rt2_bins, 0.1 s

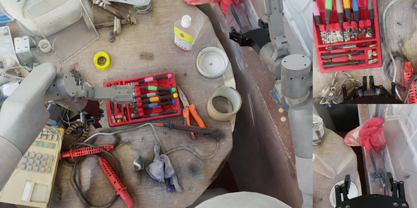R 565 -226 179, 80 11 -59, 14 -99 1, 71. L 421 203 47, -2 -27 -96, -100 3 1, 5. Camera 116 82 1118, 28 -4 -96, -14 -99 0

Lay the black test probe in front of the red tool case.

0 128 128 128 128 128 128 0 124 118 138 129 128 124 227
